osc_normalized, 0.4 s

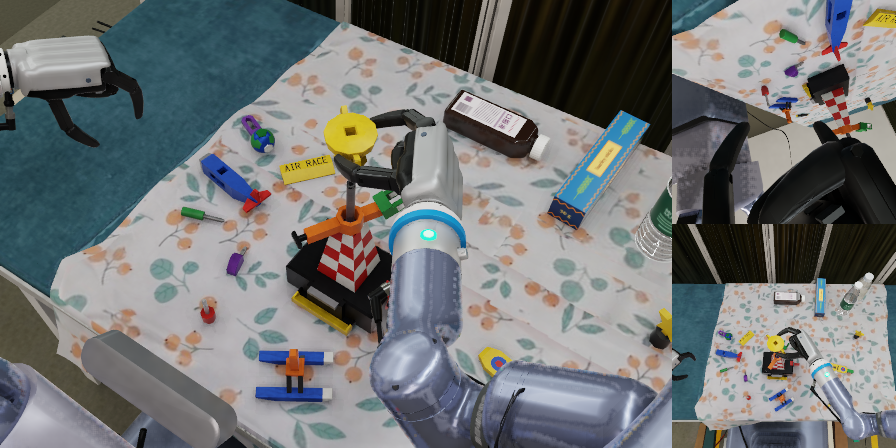R 416 -4 287, 3 100 0, 100 -3 -1, 49, tips -36 61 130, -37 130 137, -33 84 80, -50 84 71, -68 90 65. L 363 327 165, -12 -73 -67, 89 -38 25, 56, tips 47 53 130, 50 128 138, 39 83 80, 54 84 68, 70 91 59. Camera 9 -247 822, 48 32 -82, 55 -83 0

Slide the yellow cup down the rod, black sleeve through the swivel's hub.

[-0.016, -0.011, -0.053, -0.015, 0.027, -0.003, 1.00, 0.000, 0.000, 0.000, 0.000, 0.000, 0.000, 0.000, 0.000, 0.000, 0.000, 0.000, 0.000, 0.000, 0.000, 0.000, 0.000, 0.000, 0.000, 0.000, 0.000, 0.000, -0.22, 0.000, 0.000, 0.000, 0.000, 0.000, 0.000, 0.000, 0.000, 0.000, 0.000, 0.000, 0.000, 0.000, 0.000, 0.000]
